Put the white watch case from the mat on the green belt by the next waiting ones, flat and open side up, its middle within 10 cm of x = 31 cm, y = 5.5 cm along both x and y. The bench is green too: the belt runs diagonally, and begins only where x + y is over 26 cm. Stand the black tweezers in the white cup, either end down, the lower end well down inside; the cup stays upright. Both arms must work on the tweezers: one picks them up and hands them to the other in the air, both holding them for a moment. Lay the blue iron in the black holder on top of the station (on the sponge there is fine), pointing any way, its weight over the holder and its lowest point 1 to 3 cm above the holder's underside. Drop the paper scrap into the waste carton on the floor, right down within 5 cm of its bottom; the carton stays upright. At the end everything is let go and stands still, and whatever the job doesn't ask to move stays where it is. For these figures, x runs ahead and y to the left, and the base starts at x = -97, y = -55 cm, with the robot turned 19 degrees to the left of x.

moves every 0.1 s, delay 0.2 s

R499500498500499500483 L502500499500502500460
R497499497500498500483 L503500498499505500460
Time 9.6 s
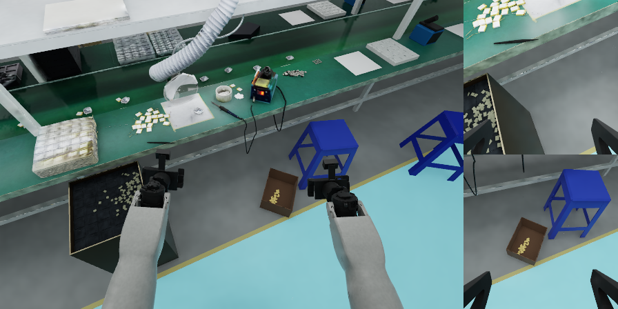C554 R585687358510562578599485499089e574654207 L441681364492561579599514499089e446654213 E500553

R495498492499497501492 L507499495498511501460
R495498487498495501500 L507499491497516502473
R493497480497493501500 L509498488496522502489
R492496476496491501500 L510497486495525502500
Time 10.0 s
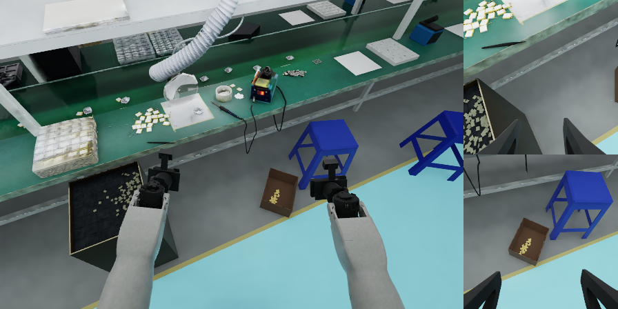C554 R583686356507562578599486502071e575654205 L445680363502562579598514487035e441653212 E500553

R490494471496489501500 L512495485495529503500
R488494467496488501500 L515495484495531504500e430474511
R487493463495487501500 L517495483494534503500e431470518
R486494460495486501500 L518493483494536503500e433466525
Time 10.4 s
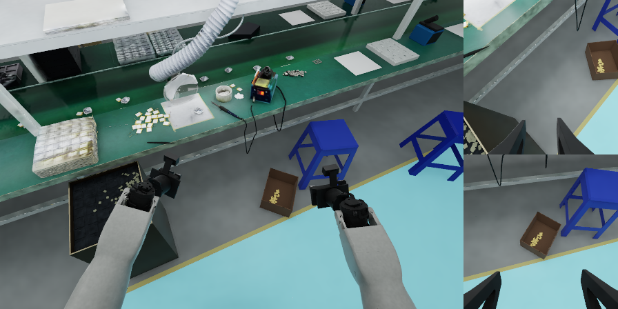C554 R579683347496566575598489516072e583652198 L452680357525566570589513456028e421648212 E500553

R487492462495486501500 L516491484494537504500e439464531
R489493463495486501500 L516492483494538504500e446464535
R489494466496488501500 L514492484495537504500e456466538
R490494468496489501500 L510491488496534504500e468471540
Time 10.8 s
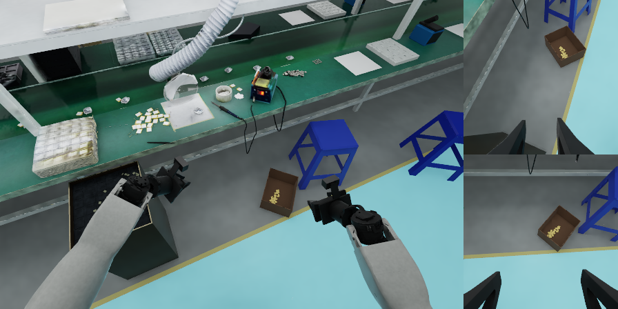C554 R572679333480570569593493535072e595648188 L462679350550571550562510423028e403639219 E500553

R489496471496490501500 L507490494497529503500
R490496475496490501500 L509490496497526503500
R493496479497492500500 L512492495497523502500
R494497482498493500500 L511493496498520501500
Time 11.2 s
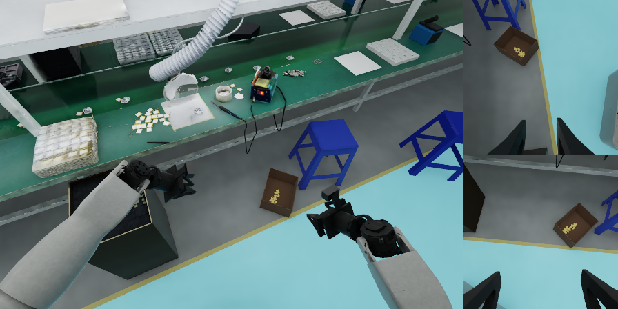C554 R567676321468572562587497549072e605643182 L468677342564575516519505402028e393629233 E500553

R494498485498495501500 L507493499498515501500
R495500487498496501500 L505496500498511501500
R497500491498497500500e514492499 L505497500499507500500
R498500494e513493501 L503498501500505500500
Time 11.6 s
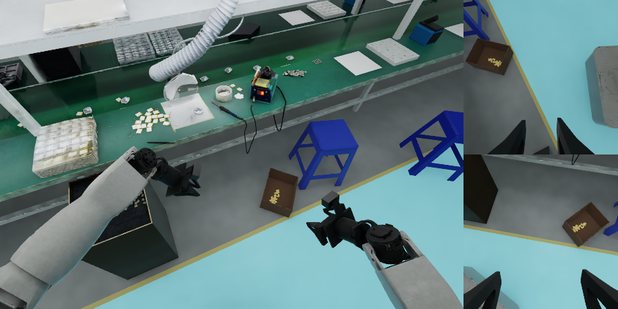C554 R565674315463573557583499556072e611639179 L473675339564577495491501400028e393626243 E500553

R500500498
hold
hold
hold
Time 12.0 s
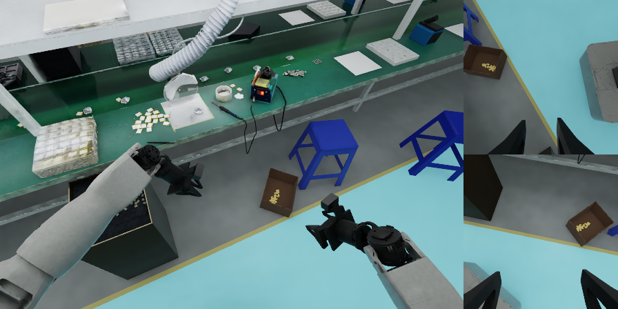C554 R564674313461574555581500558072e615637179 L474675338563577490484501401028e394626246 E500553

B505498503
B510497507
B515496509
B518494511
B519494512
B519493512
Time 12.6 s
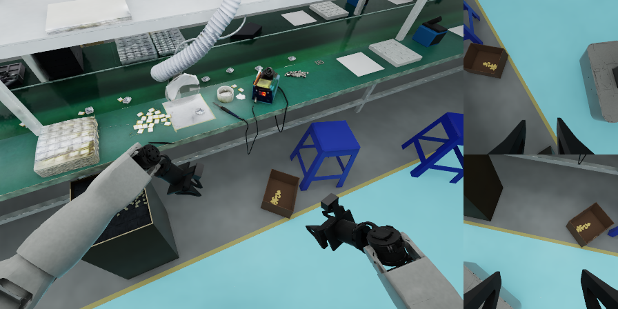C554 R563675316461574554581500559072e615639182 L473676340563577491486500401028e394627247 E500553

B519493512
B519493512
B520493511
B520494512
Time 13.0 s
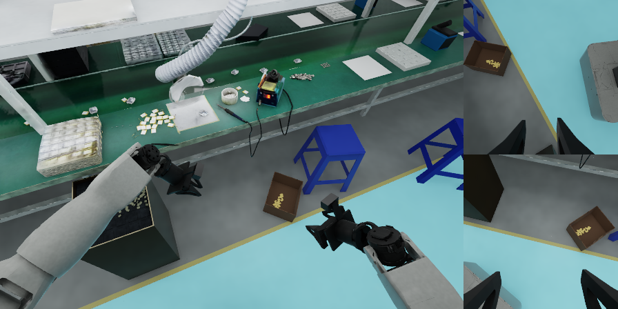C554 R564674312460574554580500560072e618637180 L473675335563577493488501401028e395626240 E500553

B520494512
B520494512
B519493512
B519493512
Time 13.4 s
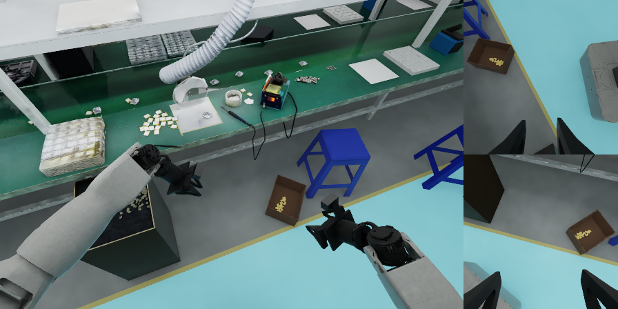C554 R565677315460574554580500560072e618640183 L474678339563577492487501401028e396629244 E500553

B519493512
B519493512
B519493512
B519493511
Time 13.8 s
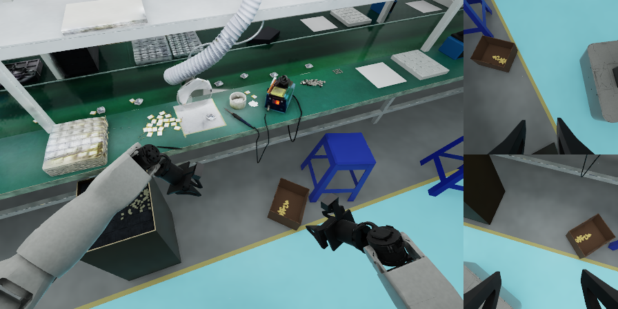C554 R563675317461574554581500559072e615638183 L473676341563577491486501401028e393627247 E500553

B519493511
B520493512
B520494512
B520494512
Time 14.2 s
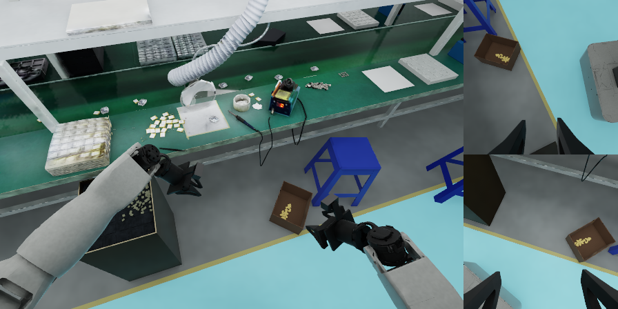C553 R564672321461574554581500559072e616635188 L474673346563577491486501401028e395624252 E500553

B519494512
B519493512
B519493512
B519493512
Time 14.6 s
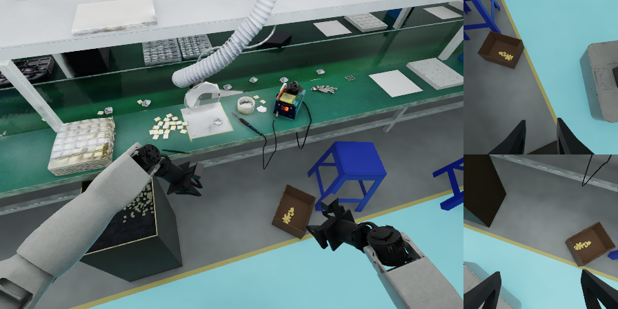C554 R562671314461574554581500559072e614634181 L471672339563577491486501401028e392623245 E500553

B519493511
B519493511
B519493512
B519493512
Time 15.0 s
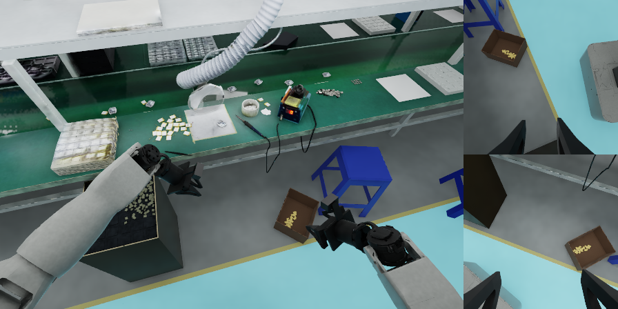C553 R570670316460574554580500560072e623633183 L479671340563577492487501401028e401621245 E500553

B520493512
B520493512
B520493512
B519493512
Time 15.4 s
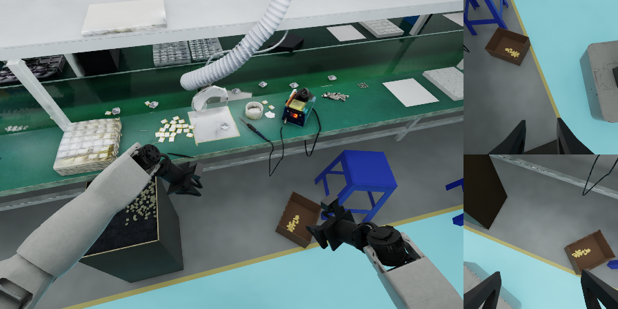C553 R564673315461574554581500559072e617636182 L474673340563577491486501401028e395624246 E500553

B519493512
B519493511
B519493511
B519493512
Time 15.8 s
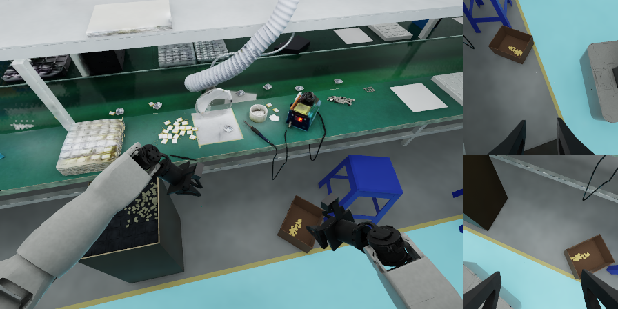C554 R565673314460574554581500559072e618636181 L475674338563577492486501401028e396624244 E500553

B519493512
B519494512
B519494512
B519494512
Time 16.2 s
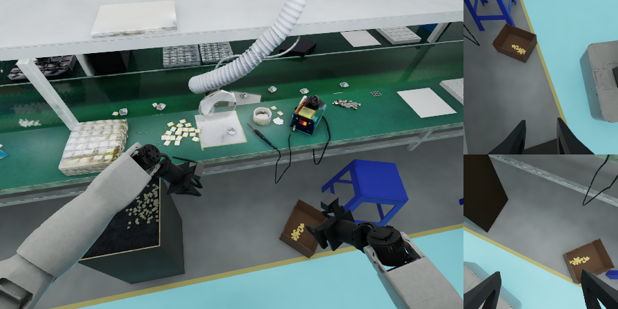C554 R565674314461574555581500558072e616637180 L475674339563577491485501401028e395625246 E500553

B519493512
B519493512
B519493512
B519493511
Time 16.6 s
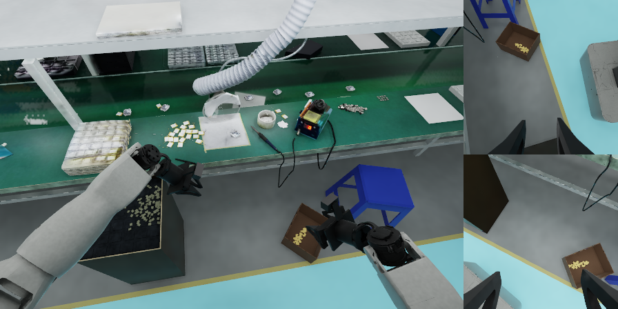C553 R567676314460574554581500559072e620640181 L477677338563577492486501401028e398628244 E500553

B519493511
B519493512
B519493512
B519493512
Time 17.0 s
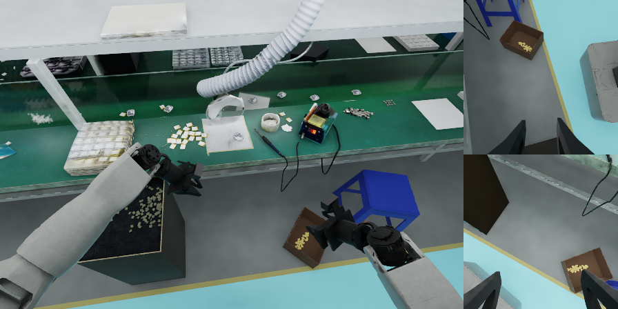C554 R565674315461574554581500559072e617637182 L474674339563577492486501401028e395625245 E500553

B519493512
B519493512
B519493512
B519493512
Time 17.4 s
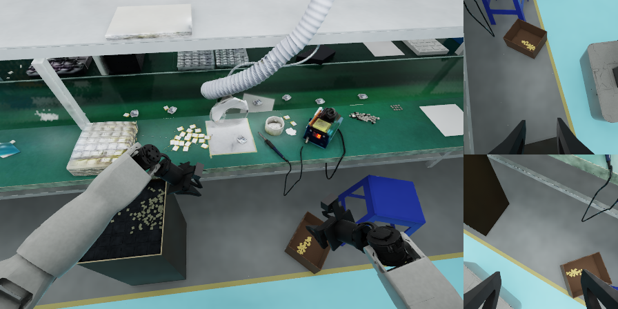C554 R565673313460574554581500559072e617636180 L474674337563577492486501401028e396624243 E500553

B519493512
B519493511
B519494511
B519494511
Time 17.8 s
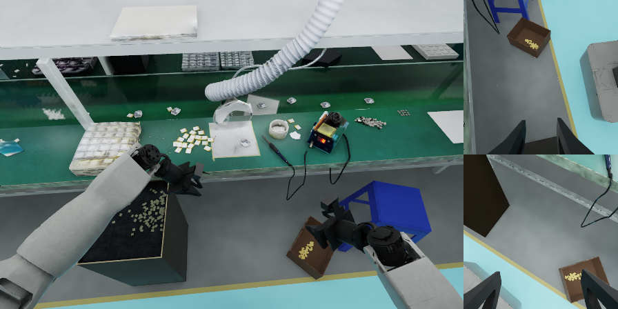C554 R566673315461574554581500559072e618637181 L476674339563577491486501401028e397625245 E500553

B519494512
B520494512
B520494512
B520495512
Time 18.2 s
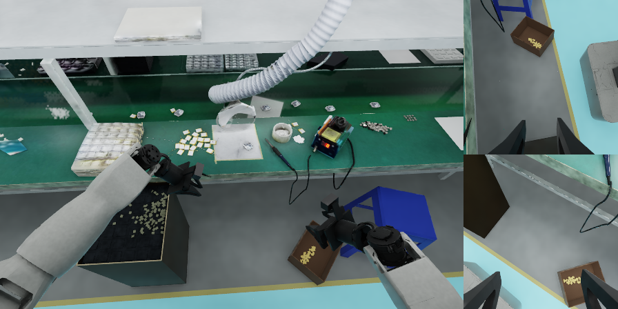C553 R564672312460574554580500560072e617635179 L474673336563577492487501401028e395624241 E500553

B520495512
B520495512
B520495512
B520495512
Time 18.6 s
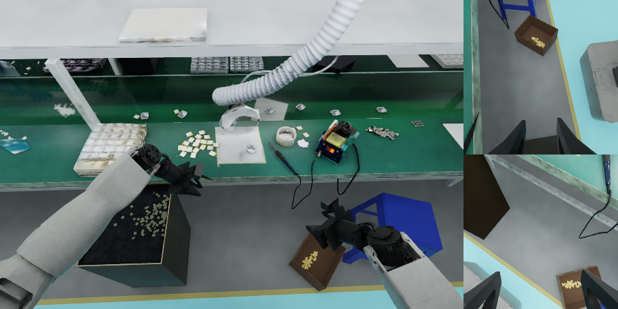C554 R561672312461574554581500559072e613635179 L471673337563577491486501401028e392623244 E500553

B520496512
B520496511
B520496511
B520495511
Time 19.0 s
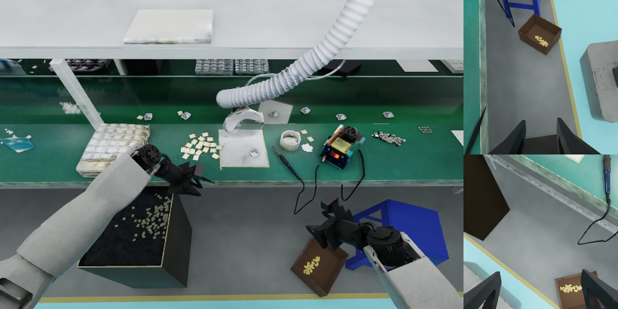C554 R566672315461574554581500559072e618635182 L476673340563577491486501401028e396624246 E500553

B519495512
B519495512
B519495512
B520495512
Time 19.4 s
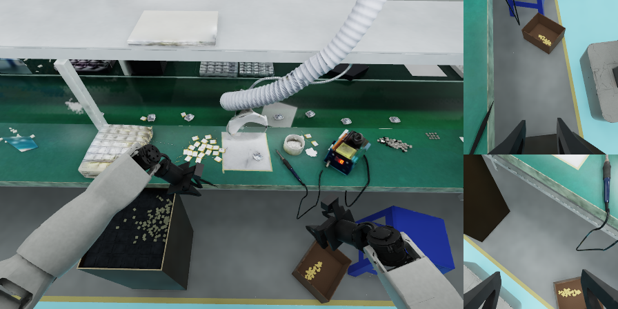C554 R566669317461574554581500559072e619632184 L476670342563577491486501401028e397621248 E500553

B520495512
B520495512
B520496512
B520496512
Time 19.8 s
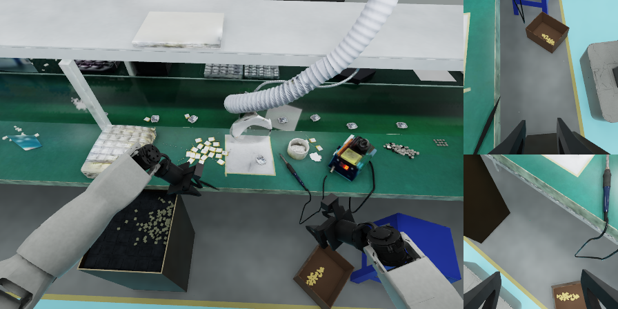C554 R564672311461574554581500559072e616635178 L474673336563577491486501401028e394624243 E500553

B520496512
B520495512
B520495511
B520495511
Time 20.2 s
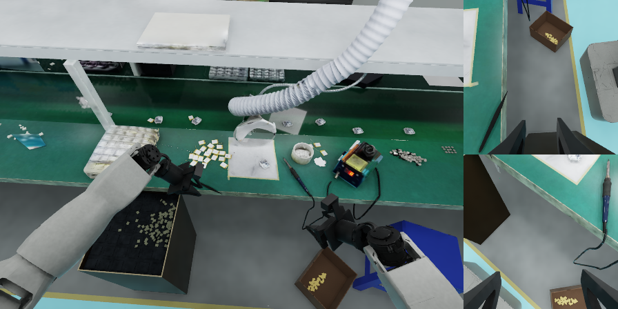C554 R565674316461574555581500558072e616637182 L475675341563577491485501401028e395626248 E500553

B520495512
B520495512
B520495512
B520495512
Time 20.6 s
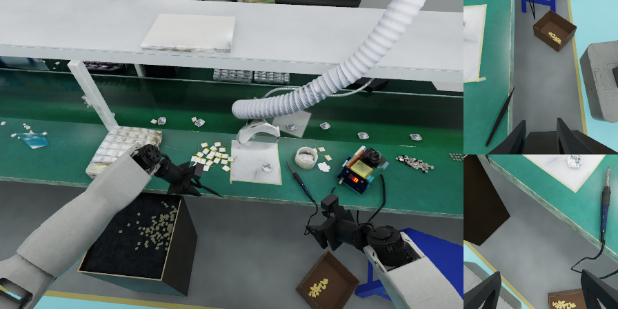C553 R566673317460574554581500559072e618636184 L475674341563577492486501401028e397625247 E500553

B520495512
B520495512
B520495512
B520495512
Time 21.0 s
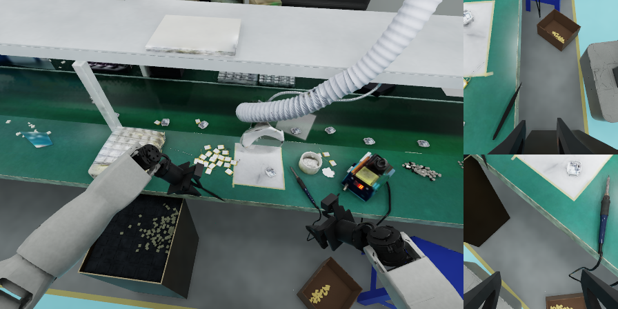C554 R566673313461574554581500559072e619636180 L476674338563577491486501401028e397624244 E500553

B520495512
B520495511
B520495511
B520495512
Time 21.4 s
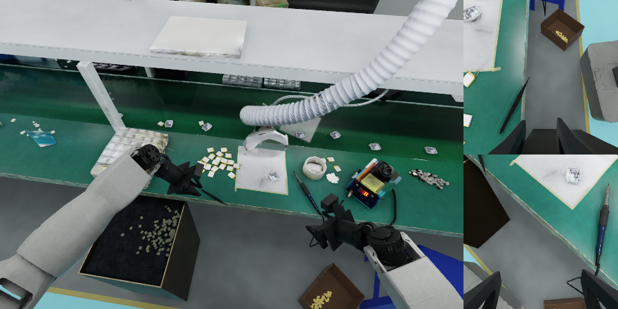C554 R567672316461574554581500559072e619636183 L477673340563577491486501401028e398624246 E500553

B520495512
B520495512
B520495512
B520495512
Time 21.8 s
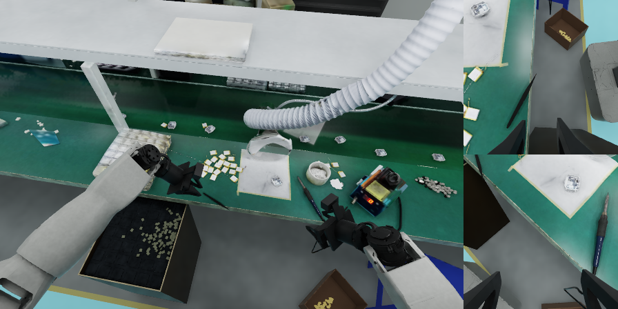C554 R565674317461574554581500559072e617638184 L475675342563577491486501401028e396626248 E500553

B520495512
B520495512
B520495512
B520495511
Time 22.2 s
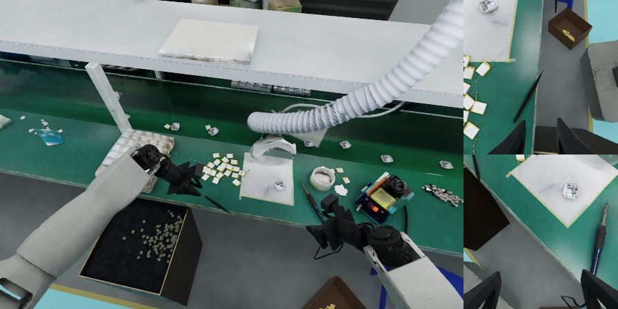C554 R566673316460574554581500559072e619636183 L476674340563577492486501401028e397624246 E500553

B520495511
B520495512
B520495512
B520495512
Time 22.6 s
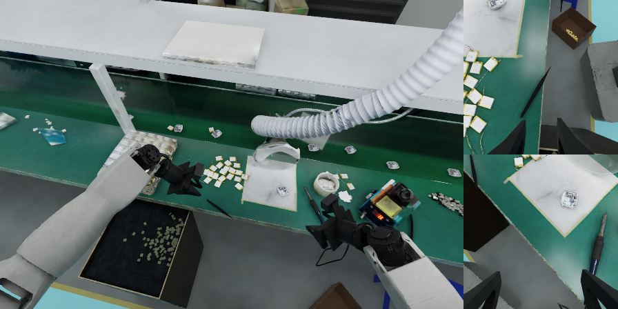C553 R564672315461574554581500559072e616635182 L474673340563577491485501401028e394623247 E500553

B520495512
B515496508
B510498504
B506499502
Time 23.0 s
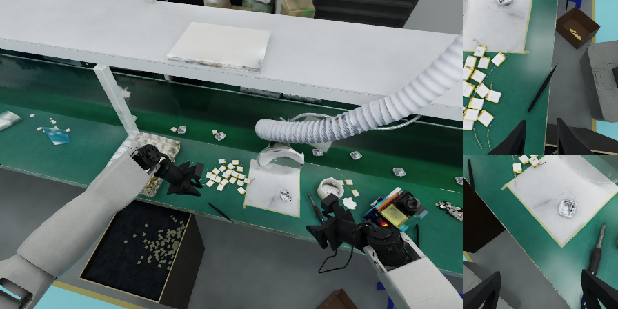C554 R566678316461574554581500559072e618641182 L476678341563577491486501401028e397629247 E500553

hold
hold
hold
R499502504
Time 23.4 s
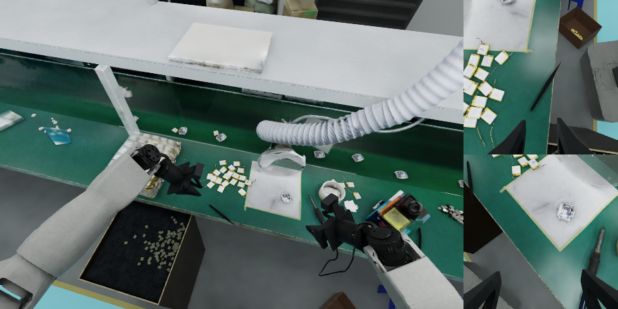C554 R566678315461574554581500559072e618641182 L476678340563577491485501401028e397629247 E500553

R498505508500502500500
R495511520500505500500
R492515530500508500500
R486521543500511501500
R484524552500514501500
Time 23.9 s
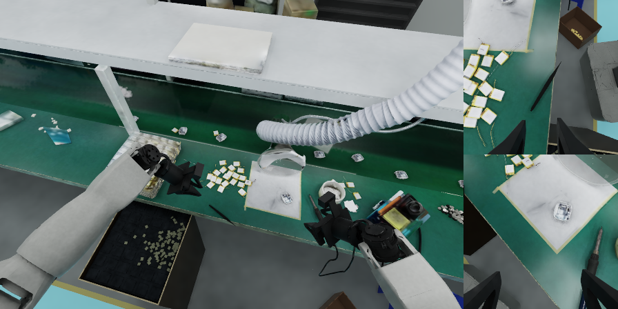C554 R566681319464575555583499555072e614644185 L476678340563577491485501401028e397629247 E500553

R483527554499514501500
R481527553499514501500e448520543
R486528543500510501500
R489528533500506501500
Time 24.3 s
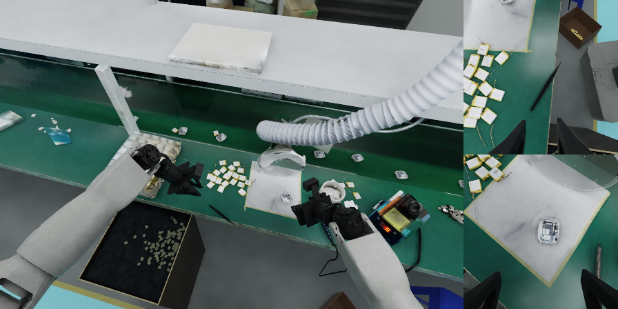C554 R562693338475576560592499539072e597653198 L476678340563577491485501401028e397629247 E500553

R496527521
R500526514
R500517509
R500510506
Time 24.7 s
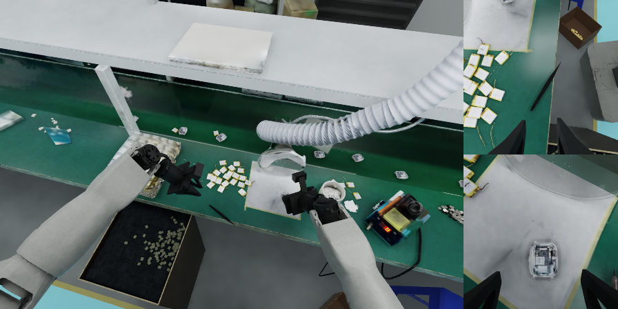C554 R559704349480576561595500531072e587656209 L476678340563577491485501401028e397629247 E500553

R499503504
R498500503
R498499502
R498499501
